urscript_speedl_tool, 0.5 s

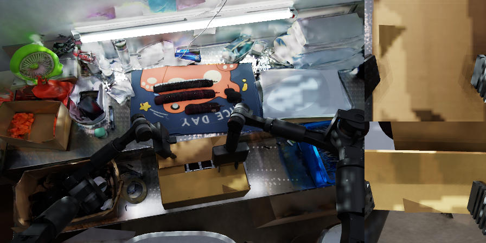R 181 1100 356, 1 97 -25, 98 4 18, 73. L -65 1125 453, 42 91 -6, 15 -14 -98, 73. Camera 1314, -1 88 47, 100 2 0

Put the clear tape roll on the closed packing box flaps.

speedl(in_tool([0.049, 0.342, -0.106, -0.06, 0.22, 0.05]), a=5) # right
rq_move(25) # right
speedl(in_tool([0.000, 0.000, 0.000, 0.00, 0.00, 0.00]), a=5) # left
rq_move(25) # left
